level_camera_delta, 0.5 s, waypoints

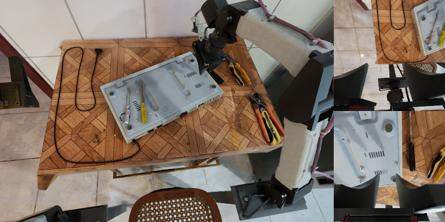R 180 494 434, -10 95 28, 92 -2 39, 40. L -329 359 190, -6 87 48, 99 -1 14, 86. Camera 589, 6 89 45, 100 -7 0

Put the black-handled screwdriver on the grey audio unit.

R552518544503475502501 L501500501500500500501
